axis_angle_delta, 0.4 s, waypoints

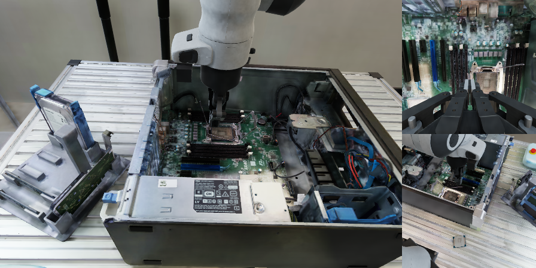R 355 78 110, -7 -2 -100, -94 -32 7, 1. Camera 753 162 459, -69 -19 -70, -32 95 5

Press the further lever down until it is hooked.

position: 0.1 0.4 -0.5; rotation: 0.02 -0.72 -0.70 0.4; gripper: 0.0
